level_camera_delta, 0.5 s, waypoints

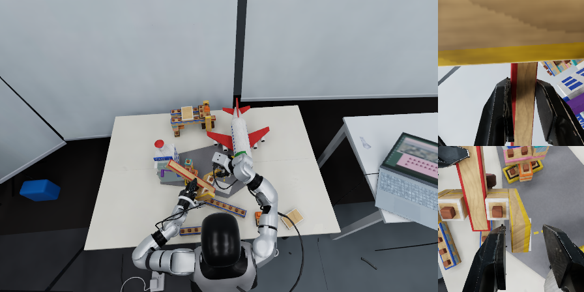R -20 937 441, -57 81 16, 32 4 95, 36. L -137 958 405, 30 9 95, -60 79 12, 22. Camera 1153, -2 85 52, 100 2 0

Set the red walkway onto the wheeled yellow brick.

R513478494507498505501 L478512481478499494485
